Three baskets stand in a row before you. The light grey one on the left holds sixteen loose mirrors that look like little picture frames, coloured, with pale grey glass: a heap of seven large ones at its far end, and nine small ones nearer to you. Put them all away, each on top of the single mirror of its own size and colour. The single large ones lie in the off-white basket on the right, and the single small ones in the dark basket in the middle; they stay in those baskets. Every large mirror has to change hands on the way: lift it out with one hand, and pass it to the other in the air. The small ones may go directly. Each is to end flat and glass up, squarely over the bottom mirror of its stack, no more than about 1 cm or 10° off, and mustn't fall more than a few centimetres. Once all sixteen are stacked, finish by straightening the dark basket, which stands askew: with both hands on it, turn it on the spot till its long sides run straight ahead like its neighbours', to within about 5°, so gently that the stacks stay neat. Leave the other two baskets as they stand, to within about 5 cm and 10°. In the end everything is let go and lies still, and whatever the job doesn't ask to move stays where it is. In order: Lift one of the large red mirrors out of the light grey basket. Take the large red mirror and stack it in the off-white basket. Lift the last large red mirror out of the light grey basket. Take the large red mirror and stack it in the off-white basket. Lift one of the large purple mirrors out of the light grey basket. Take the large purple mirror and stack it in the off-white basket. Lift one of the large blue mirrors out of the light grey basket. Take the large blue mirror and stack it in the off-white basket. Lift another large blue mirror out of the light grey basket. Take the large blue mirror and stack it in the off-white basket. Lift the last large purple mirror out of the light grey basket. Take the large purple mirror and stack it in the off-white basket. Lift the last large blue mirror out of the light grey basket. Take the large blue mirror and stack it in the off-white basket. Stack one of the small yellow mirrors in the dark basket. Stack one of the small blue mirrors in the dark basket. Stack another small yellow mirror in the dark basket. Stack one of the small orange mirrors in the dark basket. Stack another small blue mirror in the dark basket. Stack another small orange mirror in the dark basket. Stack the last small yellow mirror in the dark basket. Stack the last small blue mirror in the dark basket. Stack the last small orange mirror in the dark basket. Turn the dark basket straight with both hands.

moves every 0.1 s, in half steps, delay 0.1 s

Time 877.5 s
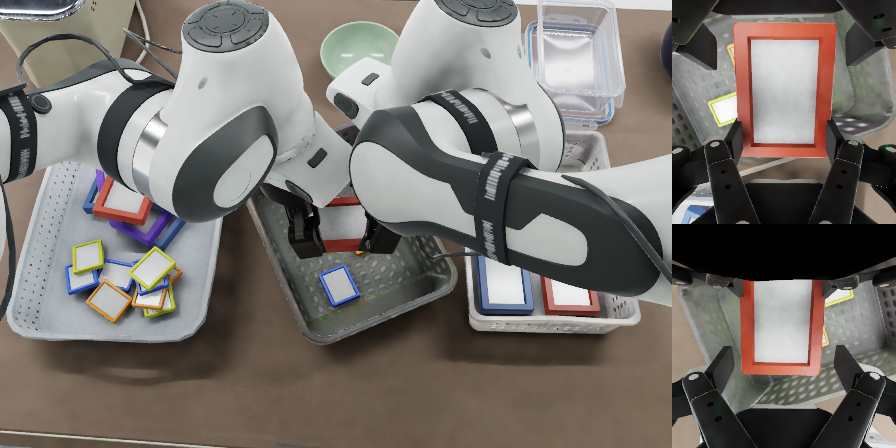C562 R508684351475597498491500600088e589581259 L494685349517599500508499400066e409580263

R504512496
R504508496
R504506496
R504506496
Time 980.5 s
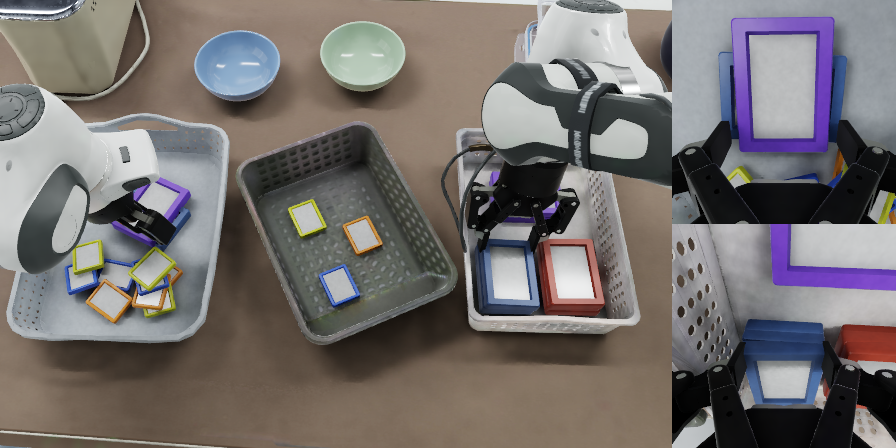C562 R559711352491594466600508497066e596587277 L429714365508598517589501454087e402580264

R498500506 L500494506
R498500506 L500494502
R498500506 L500496496
L500498494
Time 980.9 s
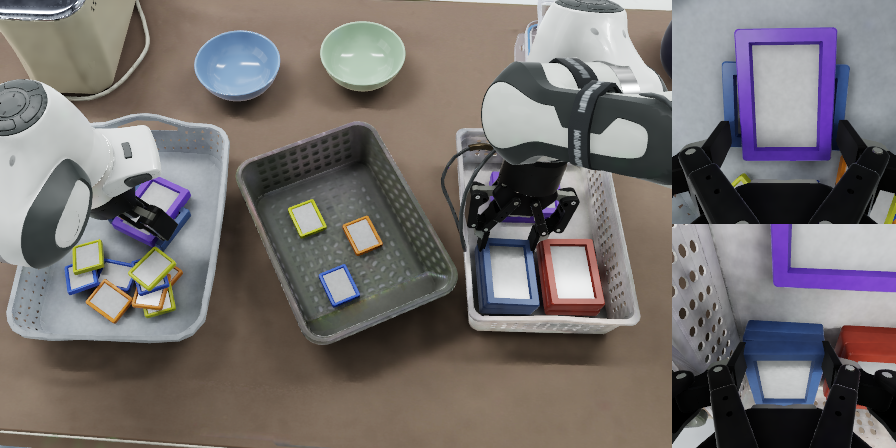C562 R559711353491594466600509497066e596587277 L429714367508598517588501453087e402580265

L500498494
L500498494
L500498494
L500498494
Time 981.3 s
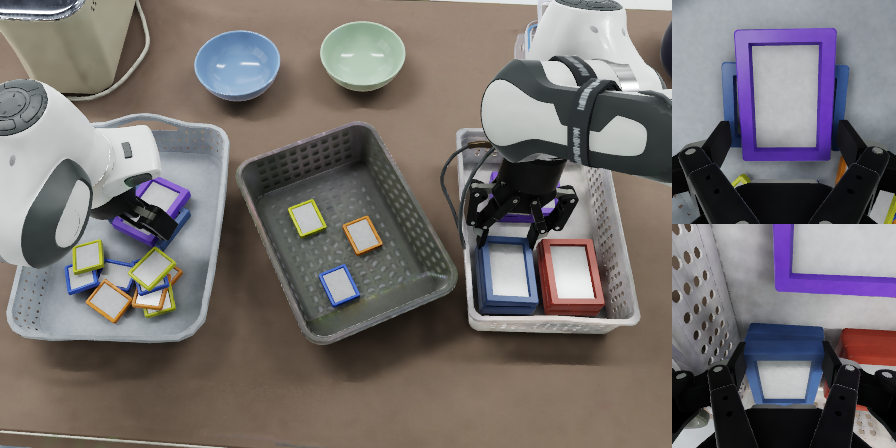C562 R559711353491594466600509497066e596588278 L430714367508598517588501453087e402580265

L500498494
L500498494
L498498494
L498498494
L498498494
L498496496
L500496496
L500496496
R500500496500500500514 L500496496500498498463
R500500496500500500511 L500496498500498498463
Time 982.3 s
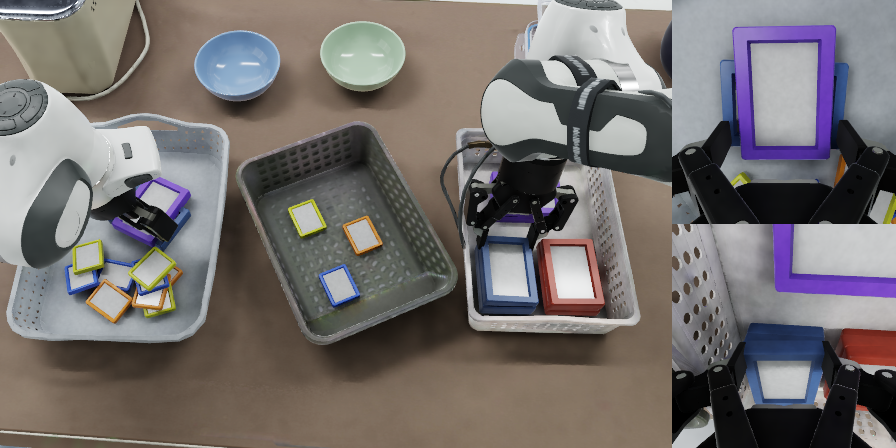C562 R559711353491594466600509497066e596588278 L429714366508598517589501454087e402580265

R500500496500500500511 L498496498500500500464
L498498500500500500478
R500496498 L498500500500500500484
R500492500 L498500502500500500484
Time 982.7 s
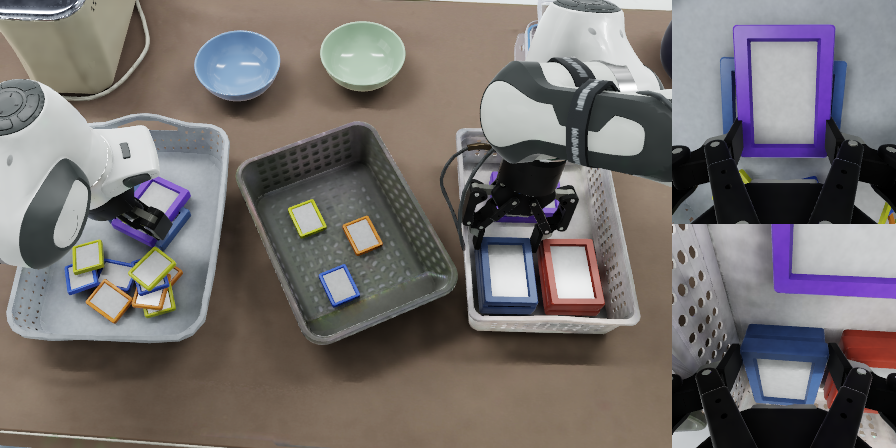C562 R559712353491593465600509497077e596588278 L429713366508598517589500454066e401580264

R502466500 L500476502500500500484
R502440500504498500500 L500450502
R500422498510484499500 L506424502500514500490
R496412496516470499500 L510404503502530500490
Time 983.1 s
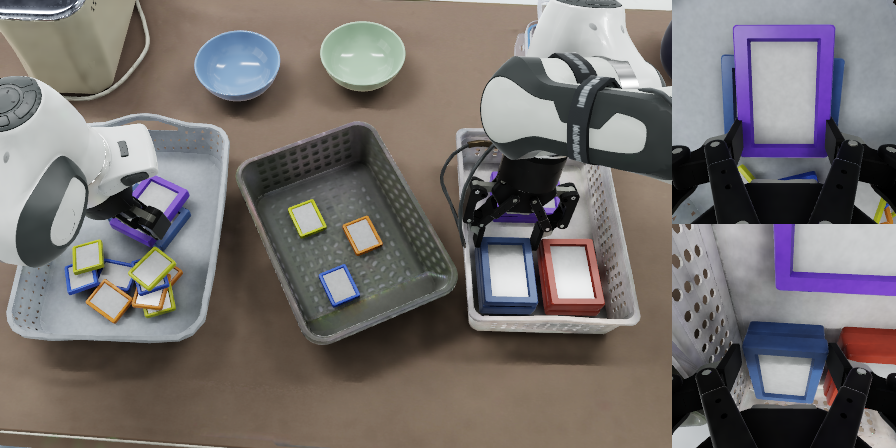C562 R559708354491594466600509498077e596587276 L430710365509598516588500453066e400579260

R487412493522458498500 L522402500502540500490
R479416487524452498500 L536406499502546500490
R471428484524450500500 L554422496500548500490
R469438480522450502500 L566436495500548500490
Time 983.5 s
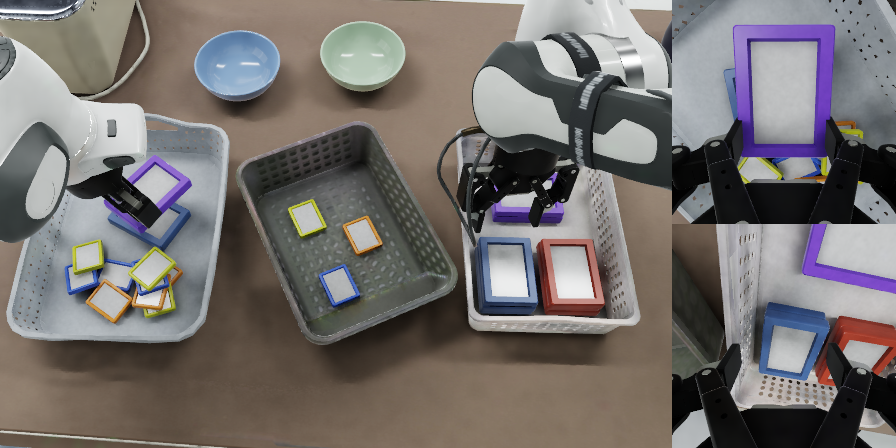C562 R555696355498597475598508520077e595584269 L433696364512598514575500434066e397579252

R464450476522450502500 L578454494500548500490
R460458479524450504500 L582468496500548500490
R454468479525450506511 L586480496498548500490
R451474481527448508511 L588486496498548500490
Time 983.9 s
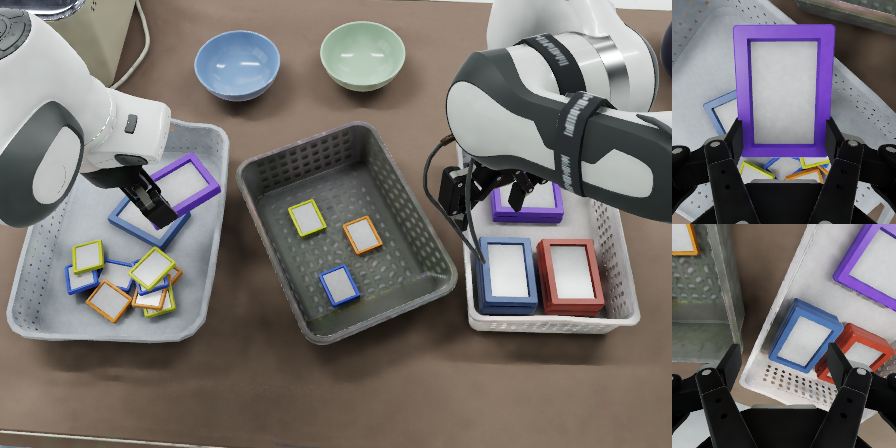C562 R547689354500599484590507544077e593582262 L445689360516598511555500417066e396579250

R451480481525450508510 L590492498498548502490
R451482481525450508500 L592498501498548502490
R449484482525450510500 L594502503498548502490
R449484482523450512500 L597506507498548502490
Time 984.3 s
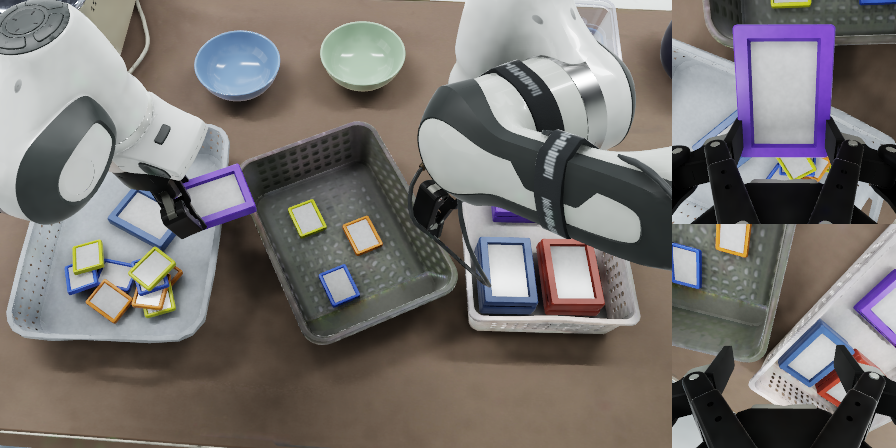C562 R538686353498600494575506566087e592580257 L457686356518598507531501405066e396579251

R446482480523452514500 L599508509498548504490
R444482480521452517500 L601508509498548504490
R440480478519452519500 L603508507496548504490
R440480476518452521500 L603508507496548504490
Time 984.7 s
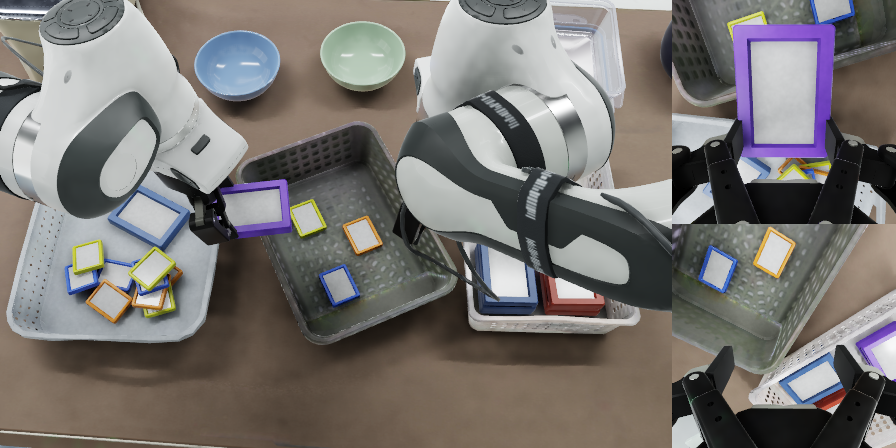C562 R528684352493600502556502583087e592580254 L470685353519598502506501400066e399579255

R442480476516456521500 L601510509496546504490
R448482478514460521500 L593512511498540502490
R461484481511468517500 L579514512498532502490
R467486482509476513500 L567514513498522502490
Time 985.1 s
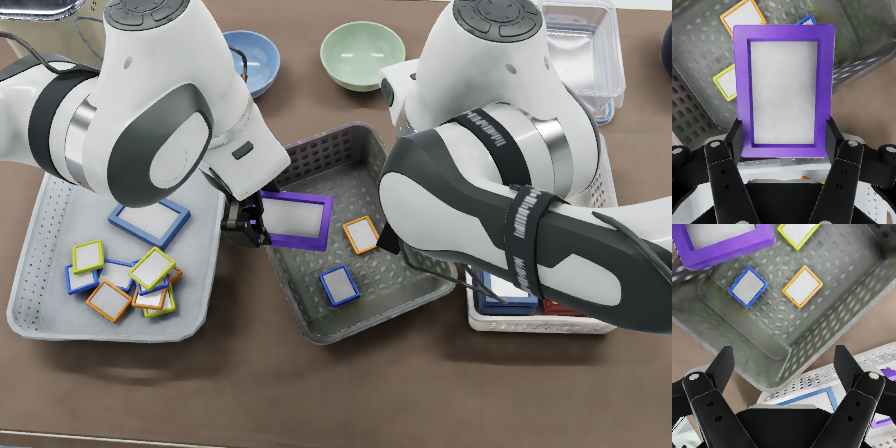C562 R519683351484599505536501593087e591580252 L482684351518598498483501401066e403579260

R471486484507484512500 L557514514496514502490
R473486484505490510500 L551514514496510502490
R475486486505494510500 L545514515496506502490
R477486488503494508500 L543514515
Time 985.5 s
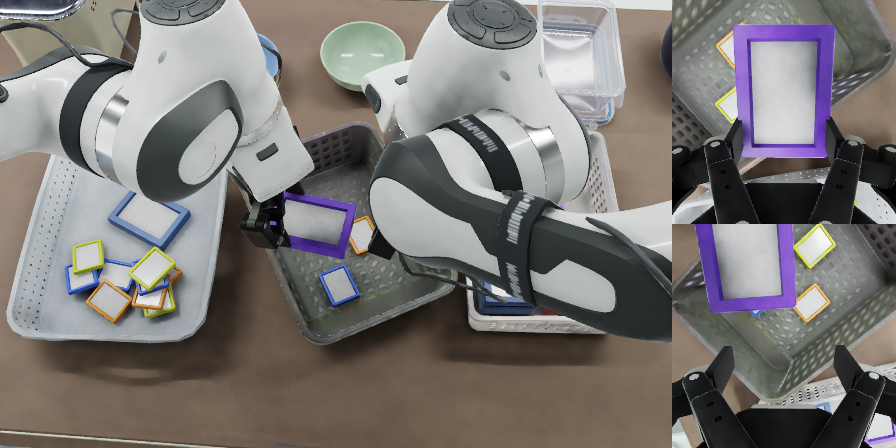C562 R515682349481598506530500595087e591580252 L487683350518598496476501403066e405580262

R477486490503496508500 L541516513498504502490
R477486492503496508500 L539516513
R475484494503496510500 L539516513
R478484496503496510500 L535518516498502502490
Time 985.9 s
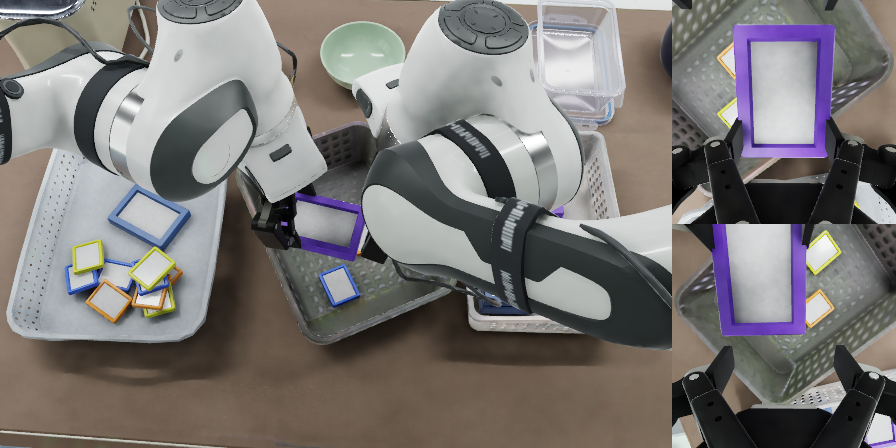C562 R513682348481598506528500596087e591580251 L490683349518598496474501403066e406580263

R482486497503496508500 L529518516
R486488497503498508500 L523518518
R488488497501498508500 L521518519
R490490499501498508500 L519518519
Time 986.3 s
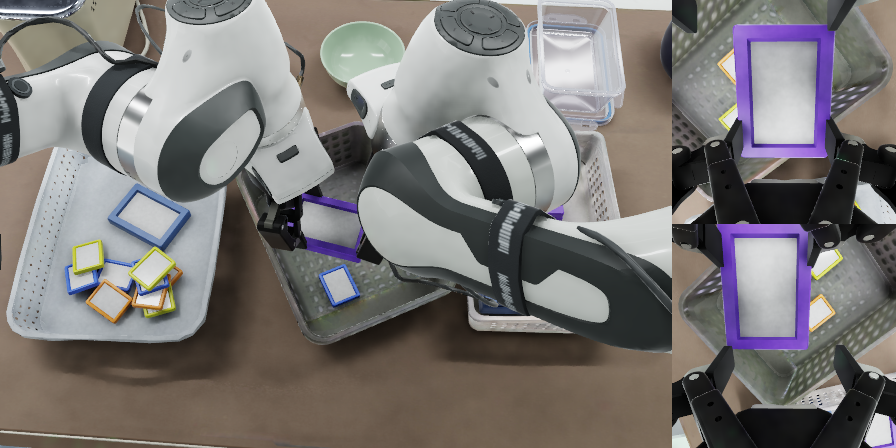C562 R512681348480598506527500596087e591580251 L492683349518598496473501404066e407580264

R490490499501498508500 L519518517
R494490498502500506500 L517520515
R498492498 L511516513
R502494498 L505512510
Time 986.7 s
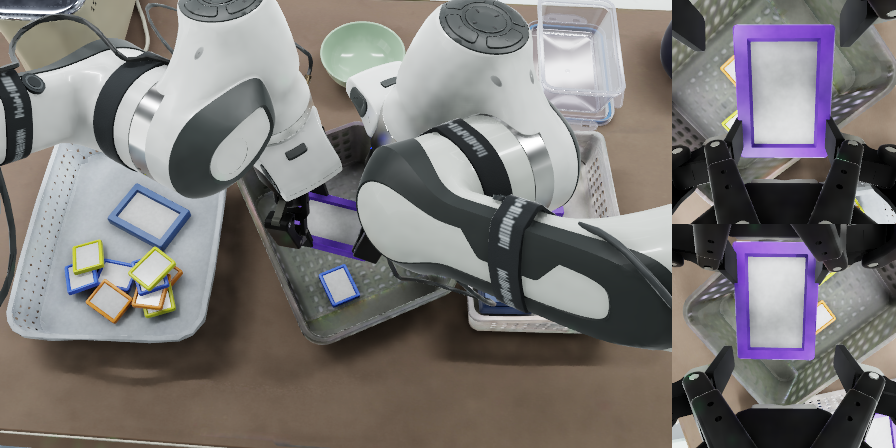C562 R510680348477597506527500596087e591580251 L494685351517598495472500404066e409581266

R504498496 L498504506
R504500496 L496496502
R506502496 L494494498
R506504496 L496494494
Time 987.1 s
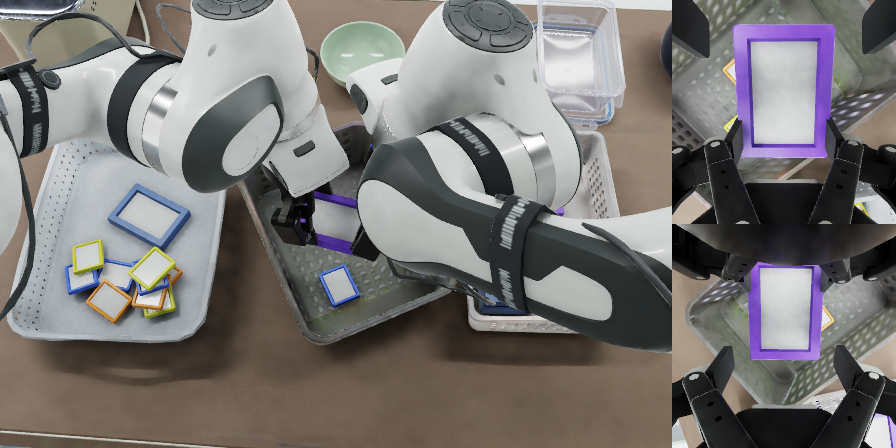C562 R510679348476597507527500596087e591579251 L494686352517598495473499404066e411581268

R506506496 L495494492
R504504498 L495494492
L496494494
L494496494
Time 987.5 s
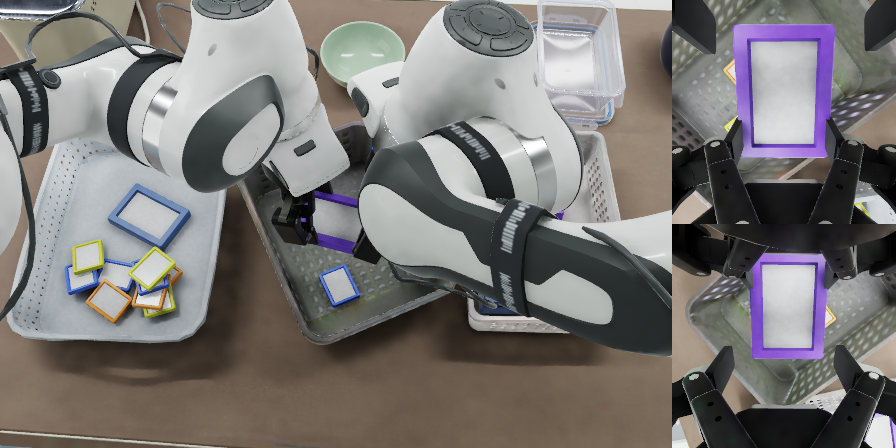C562 R511680348477597507527500596087e591579250 L495685352517598495473499404066e411581268

L494496494
L494498494
L494500494
L494502496
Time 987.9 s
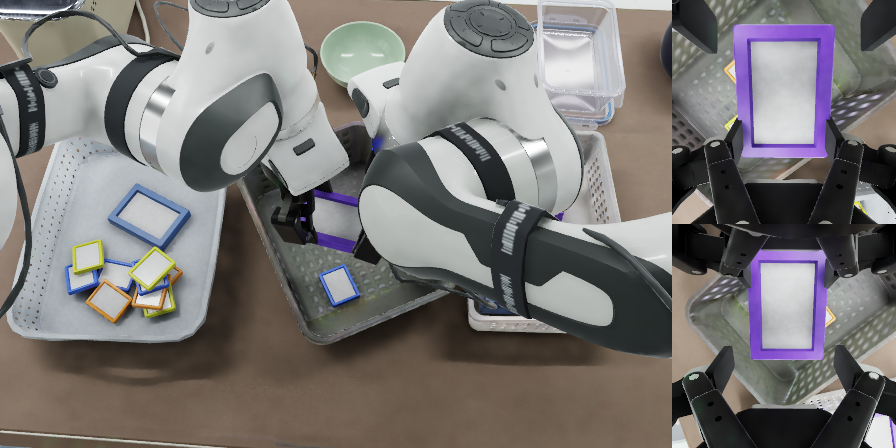C562 R511680348477597507527500596087e591579250 L494685352517598495474500404066e410581267

L496504498
hold
hold
hold
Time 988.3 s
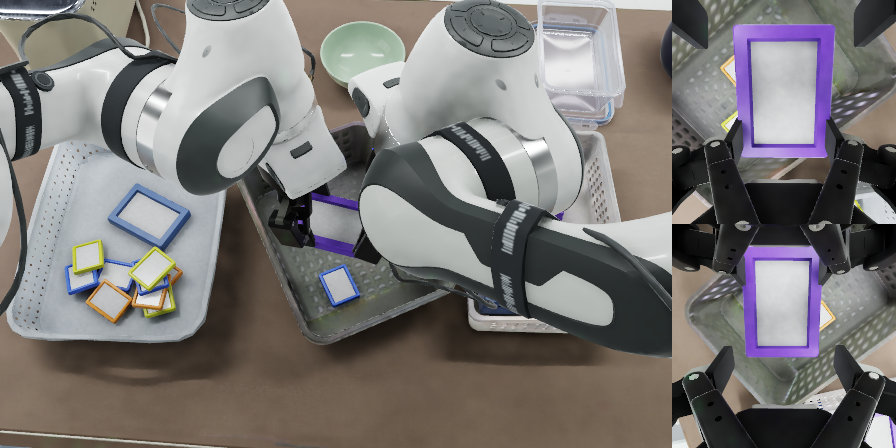C562 R511680348477597507527500596087e591579250 L494685351517598495474499404066e410581267

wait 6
R492508501
R486516503500500504500
R484520503
R484522503
R486526503500500504500
R484528505
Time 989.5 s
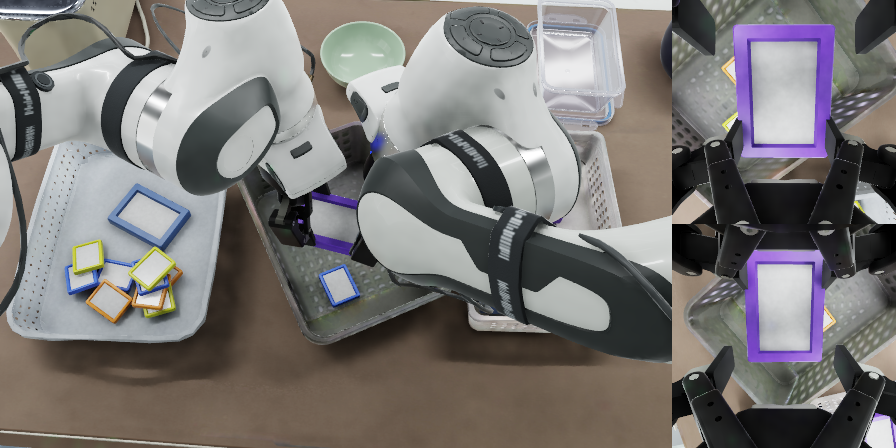C562 R510681348476597508527499596087e591579250 L494685351517598495474500404066e410581267

R484530505
R482532505
R482528505
R484522505
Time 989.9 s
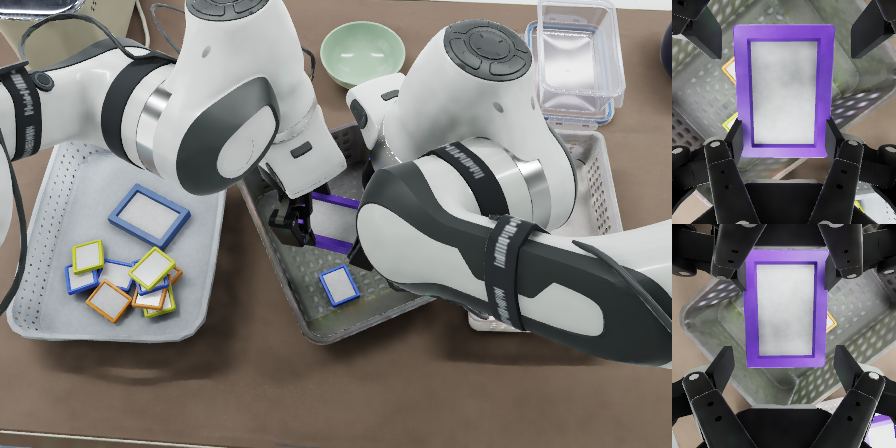C562 R509683348475596509527498596087e590579251 L494685351517598495474500404066e410581267

R486518505
R488514505
R488512505
R488512505
R488512505
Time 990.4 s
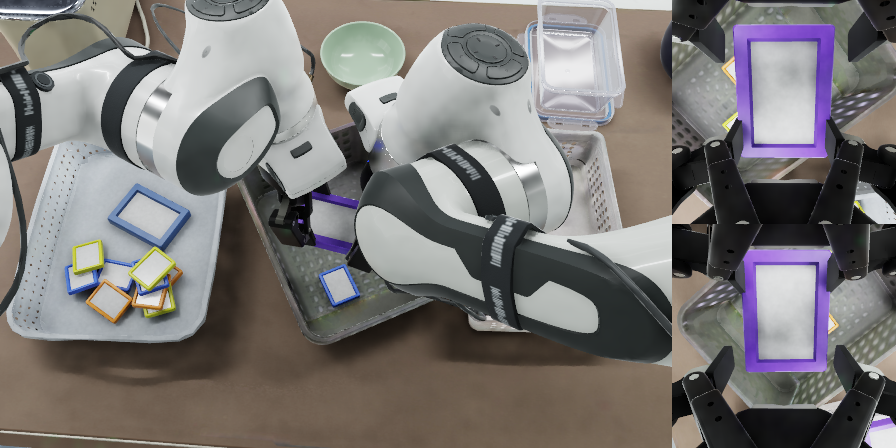C562 R509685348475596509527499596087e590580252 L494685351517598495474500404066e410581267

R488508505
R490504505
R492498505
R494494504
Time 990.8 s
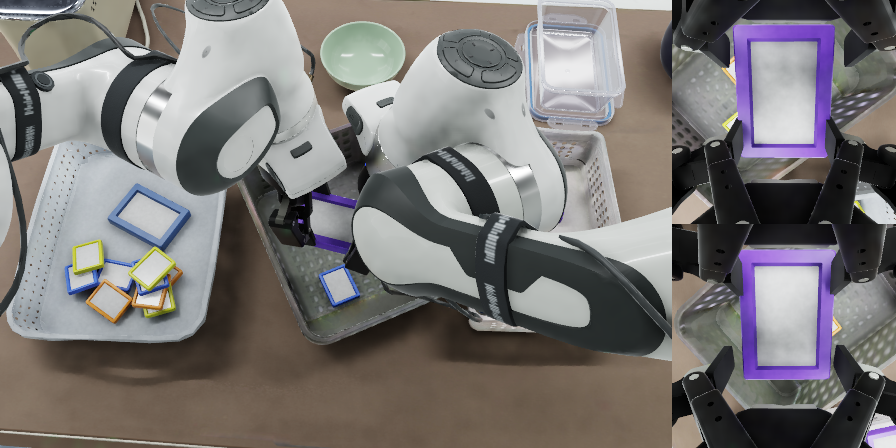C562 R508686348474596508527500596087e590580253 L494685351517598495474500404066e410581267

R498494502
R500496502
hold
R504500500
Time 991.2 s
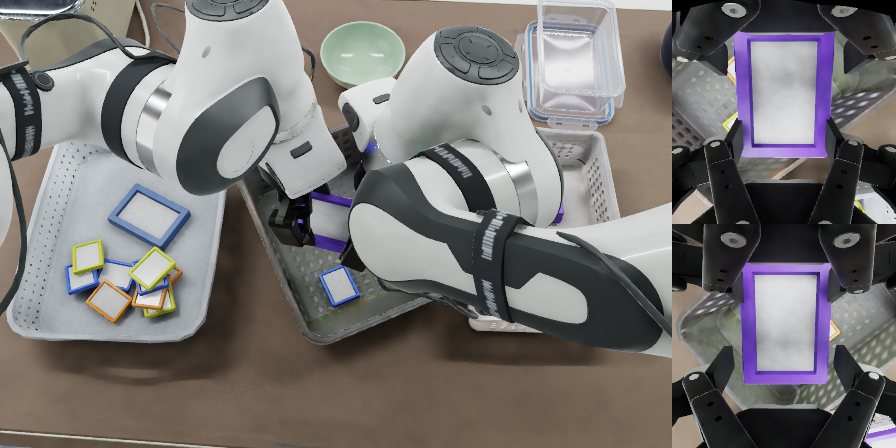C562 R507686349474596508527499596087e590580254 L494685351517598495473500404066e410581267

R506500498
R506500498
R504500498
R504500498
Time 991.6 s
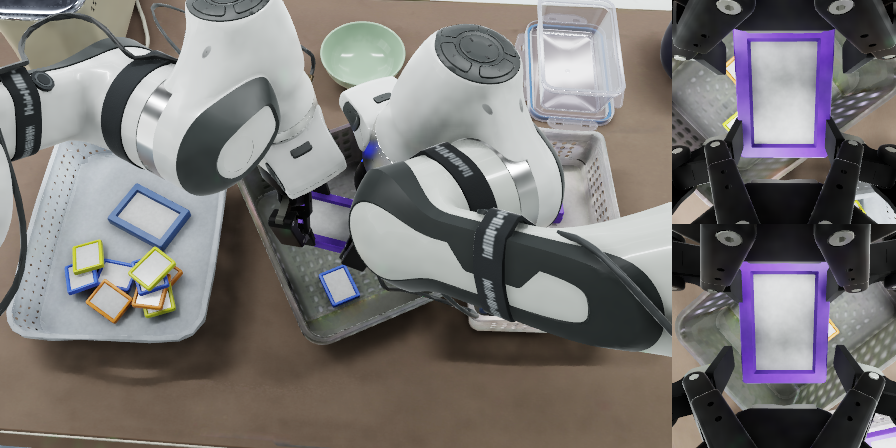C562 R507686349474596508527499596087e590580254 L494685351517598495473500404066e410581267

hold
hold
hold
hold
R502500500500500500463
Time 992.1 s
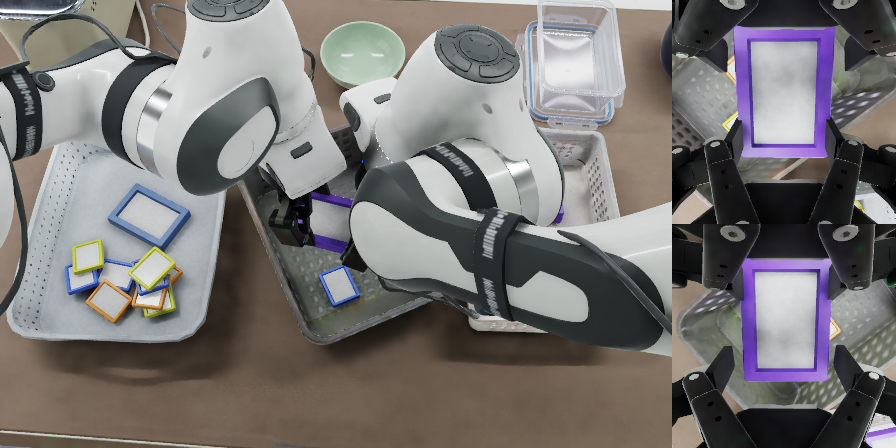C562 R507686348474596508527500596087e590580254 L494685351517598495474500404066e410581267

R500502500500500500463
R500502500500500500464
R500502500500500500479
R500502498500500500485
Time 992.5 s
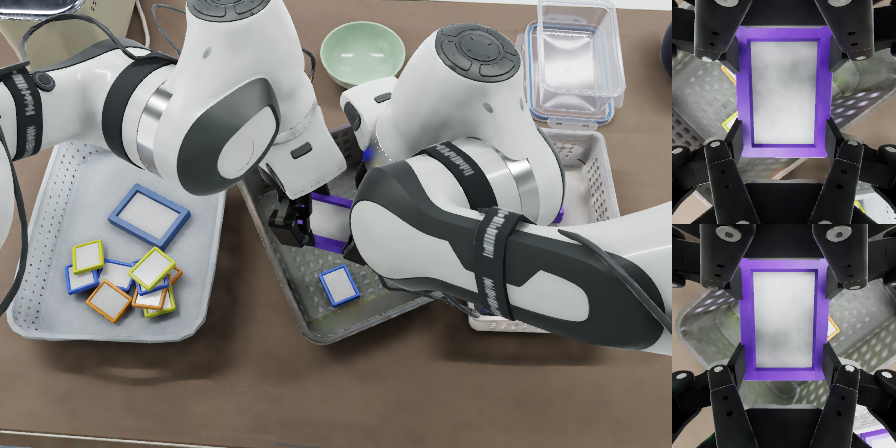C562 R507686349474596508527500596066e590580254 L494685351517598495473500404066e410581267

R500502498500500500485
R500502498500500500485 L502498500500500500522
L502498500500500500522
L502498500500500500522
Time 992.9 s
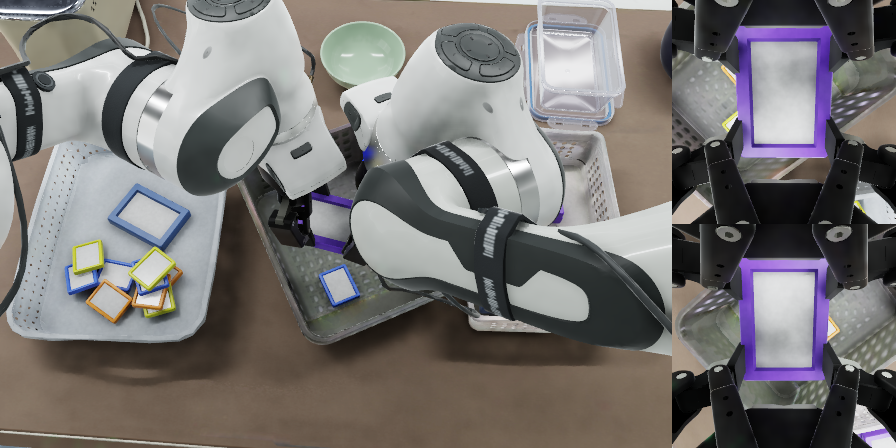C562 R507686348474596508527500596066e590580254 L494685351517598495474500404073e410581267

L502498500500500500514
hold
hold
hold
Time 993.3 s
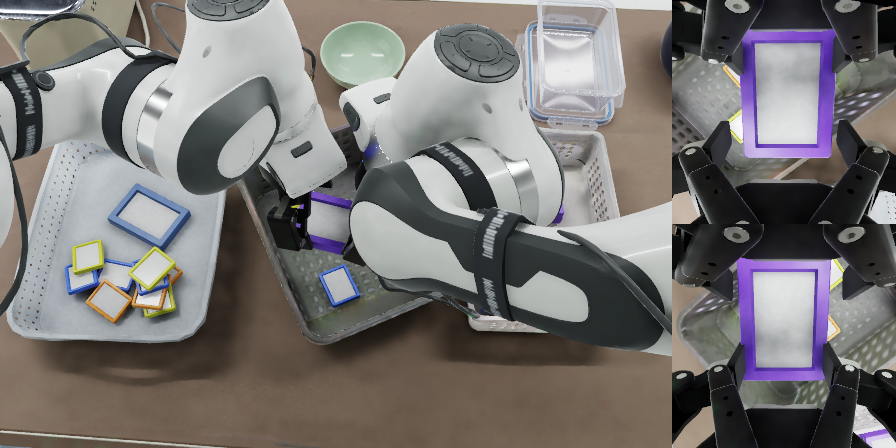C562 R507686348474596507527500596066e590580254 L494685352517598495474500404087e410581267

hold
R528502498 L474490506
R556504494 L451480512
R581504504500496500490 L423482520498504500500
R597500511500494500490 L403484521498508500500
R605494517502492502490 L391488518498510500500
R579488508 L414490504498510500500
